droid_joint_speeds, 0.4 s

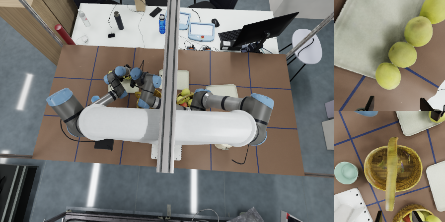R joints 23 -6 79 -133 104 -1, 346 145 318, -5 -21 -98, 95 -33 2, 60. L joints -49 -109 -93 -125 -103 -184, 629 346 135, 47 -11 -87, 76 55 34, 87. Camera -171 -12 1587, 29 2 -96, 5 -100 0

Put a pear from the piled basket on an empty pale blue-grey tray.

[0.06, 0.00, 0.02, 0.06, 0.06, -0.10, 0.31, -0.07, 0.01, -0.09, 0.05, -0.09, 0.19, 0.00]
